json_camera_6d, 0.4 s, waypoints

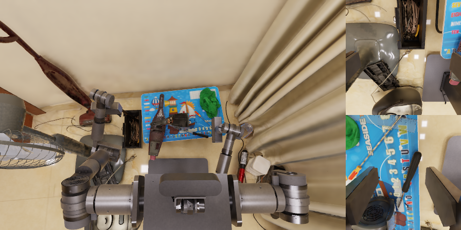R 263 107 1330, -1 14 99, 1 99 -14, 41. L -369 3 1243, 1 34 94, 100 -1 -1, 80. Camera 1448, 0 -32 -95
{"right": {"position": [0.263, 0.107, 1.330], "rotation": [1.000, -0.003, 0.014, 0.005, 0.991, -0.137], "gripper": 0.041}, "left": {"position": [-0.369, 0.003, 1.243], "rotation": [-0.002, -0.941, 0.338, 1.000, -0.006, -0.012], "gripper": 0.080}}

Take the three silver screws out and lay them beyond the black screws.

{"right": {"position": [0.198, 0.126, 1.407], "rotation": [0.944, 0.307, 0.120, -0.259, 0.916, -0.307], "gripper": 0.041}, "left": {"position": [-0.369, 0.003, 1.243], "rotation": [-0.003, -0.941, 0.338, 1.000, -0.007, -0.012], "gripper": 0.080}}
